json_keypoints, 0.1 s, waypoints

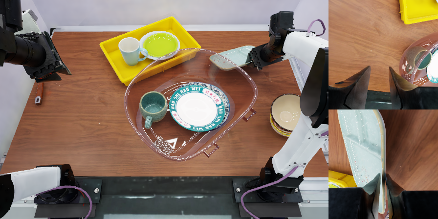R 454 -325 91, 51 -10 -85, -83 -31 -46, 8. L 267 288 263, 57 -6 -82, 31 -91 28, 29. Camera -122 4 722, 51 1 -86, 0 -100 -1
{"right": {"points": [393.1, -313.2, 193.7, 466.0, -321.0, 97.6, 442.7, -329.5, 84.7]}, "left": {"points": [198.3, 294.6, 361.5, 274.5, 265.5, 270.1, 259.1, 310.1, 256.3]}}

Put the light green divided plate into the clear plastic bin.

{"right": {"points": [399.2, -311.5, 215.0, 476.7, -321.7, 123.3, 460.8, -327.6, 112.7]}, "left": {"points": [198.0, 292.7, 361.5, 274.6, 265.6, 269.9, 258.7, 310.0, 256.6]}}
